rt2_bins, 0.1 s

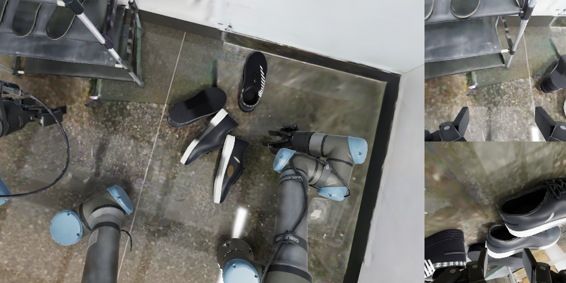R 494 -286 149, -2 72 -70, -89 31 34, 50. L 374 359 422, 47 -2 -88, 1 -100 3, 88. Camera 336 -112 1079, 9 3 -100, 27 -96 0

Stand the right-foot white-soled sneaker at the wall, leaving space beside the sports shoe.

0 127 127 127 132 124 133 108 128 128 128 128 128 128 0
